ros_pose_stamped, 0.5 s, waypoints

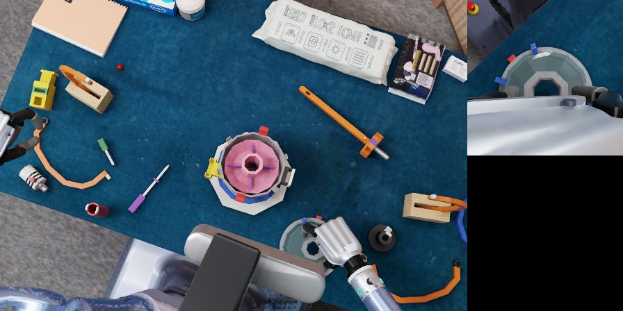R 276 -202 60, -37 33 -87, 67 74 0, 62, tips -23 66 137, -29 145 136, -29 84 76, -47 87 73, -63 88 64. L 287 420 310, 33 -65 -69, 91 3 40, 15, tips 32 90 131, 37 125 129, 36 85 76, 53 87 71, 71 91 66. Camera 214 -22 1363, 16 6 -99, 35 -94 0
right_pose: {position: {x: 0.2762, y: -0.2021, z: 0.0596}, orientation: {x: -0.345, y: -0.902, z: -0.093, w: 0.241}}
right_gripper: {position: 0.0620}
right_thumb: {thumb_x: -0.0230, thumb_y: 0.0663, thumb_z: 0.1368}
right_index: {index_x: -0.0292, index_y: 0.1452, index_z: 0.1360}
right_middle: {middle_x: -0.0294, middle_y: 0.0835, middle_z: 0.0764}
right_ring: {ring_x: -0.0472, ring_y: 0.0867, ring_z: 0.0730}
right_little: {little_x: -0.0635, little_y: 0.0882, little_z: 0.0642}
left_pose: {position: {x: 0.2874, y: 0.4199, z: 0.3103}, orientation: {x: 0.689, y: 0.607, z: -0.101, w: 0.383}}
left_gripper: {position: 0.0147}
left_thumb: {thumb_x: 0.0315, thumb_y: 0.0898, thumb_z: 0.1307}
left_index: {index_x: 0.0368, index_y: 0.1246, index_z: 0.1292}
left_middle: {middle_x: 0.0358, middle_y: 0.0847, middle_z: 0.0765}
left_ring: {ring_x: 0.0529, ring_y: 0.0868, ring_z: 0.0712}
left_little: {little_x: 0.0705, little_y: 0.0911, little_z: 0.0656}

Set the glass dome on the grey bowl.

right_pose: {position: {x: 0.2772, y: -0.2027, z: 0.0587}, orientation: {x: -0.346, y: -0.902, z: -0.092, w: 0.241}}
right_gripper: {position: 0.0232}
right_thumb: {thumb_x: -0.0231, thumb_y: 0.0723, thumb_z: 0.1358}
right_index: {index_x: -0.0290, index_y: 0.1392, index_z: 0.1354}
left_pose: {position: {x: 0.2875, y: 0.4198, z: 0.3104}, orientation: {x: 0.688, y: 0.607, z: -0.101, w: 0.383}}
left_gripper: {position: 0.0200}
left_thumb: {thumb_x: 0.0315, thumb_y: 0.0899, thumb_z: 0.1306}
left_index: {index_x: 0.0368, index_y: 0.1245, index_z: 0.1292}
